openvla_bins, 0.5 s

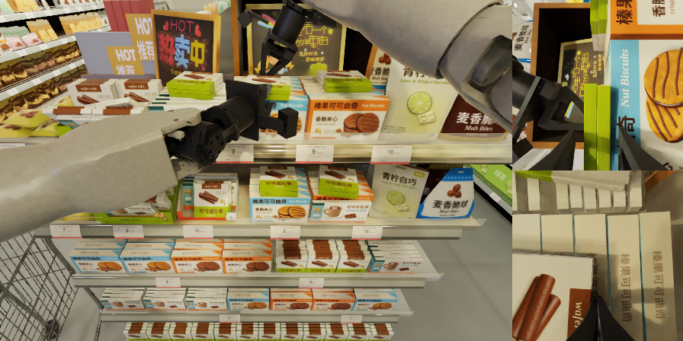R 21 -225 600, -42 72 55, 4 -59 81, 0. L 22 -150 511, 53 -50 68, 0 80 59, 35. Base. Head 0 36. Camera 281, 0 -81 -59

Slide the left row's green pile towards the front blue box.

128 135 120 129 128 128 0 128 128 128 128 128 128 102 128 128 128 128 128
